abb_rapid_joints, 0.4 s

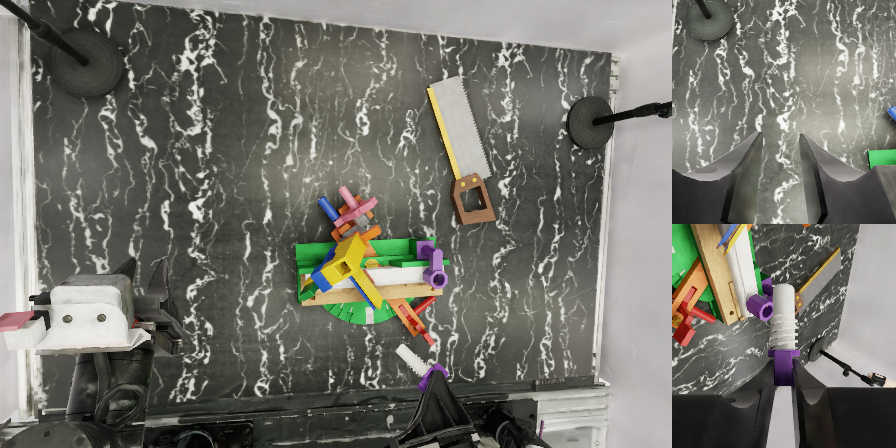R joints 70 87 89 -63 38 -32, 217 -41 257, 70 15 -70, 71 -1 71, 11. L joints 0 75 81 -36 -1 0, 383 304 300, 86 0 -50, 0 -100 0, 27. Camera 458 179 723, -6 -18 -98, 2 -98 18
T_ROB_R: MoveAbsJ [70.5,87.4,88.9,-63.4,37.7,-32.0], vmax, fine, tool0;
T_ROB_R: g_MoveTo 10.6;
T_ROB_L: MoveAbsJ [-0.3,74.9,80.8,-36.0,-0.8,0.2], vmax, fine, tool0;
T_ROB_L: g_MoveTo 27.1;

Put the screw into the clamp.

T_ROB_R: MoveAbsJ [64.0,87.7,93.6,-73.1,33.5,-57.8], vmax, fine, tool0;
T_ROB_R: g_MoveTo 0.0;
T_ROB_L: g_MoveTo 28.3;
